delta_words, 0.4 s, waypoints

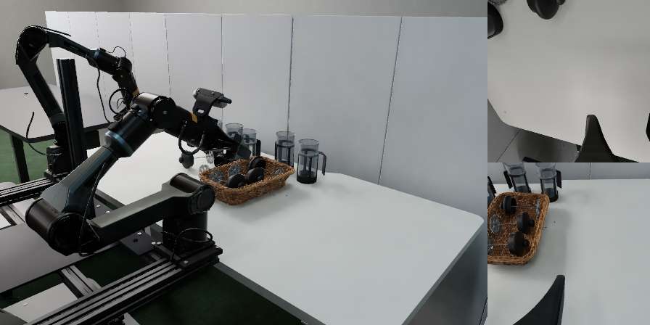R -31 286 851, 58 53 62, 72 2 -70, 98. L -360 374 1382, 9 89 45, -74 36 -57, 43. Camera 558, 0 35 94, 100 -1 0

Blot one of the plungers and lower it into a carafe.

L right 67 down 33 away 14 tipaway 12 cw 41 tipleft 28 close 1
